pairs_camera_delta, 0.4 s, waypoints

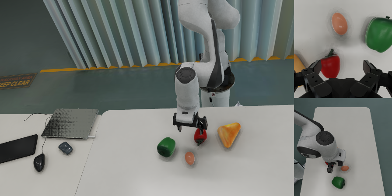R 194 147 1124, 17 70 69, -94 -10 34, 85. Camera 1028, -20 -69 -70

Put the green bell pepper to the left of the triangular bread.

position x=-123 y=+33 z=-10 rotation rx=+3.7 ry=+10.8 rz=+8.0 grip=-1
